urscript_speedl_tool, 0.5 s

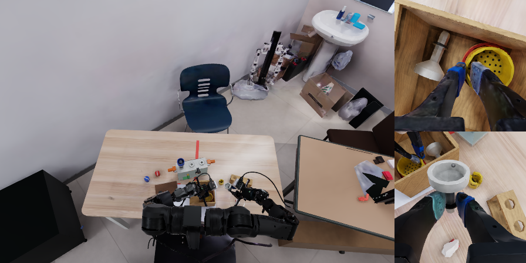R 191 1186 389, -67 62 41, 53 0 85, 12. L 67 1270 388, 44 89 16, 31 2 -95, 5. Camera 1321, 0 84 54, 100 -1 0

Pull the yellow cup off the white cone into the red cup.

speedl(in_tool([0.003, -0.028, 0.017, 0.00, -0.17, -0.17]), a=5) # right
rq_move(255) # right
speedl(in_tool([0.018, -0.004, -0.054, 0.00, 0.02, -0.01]), a=5) # left
rq_move(199) # left
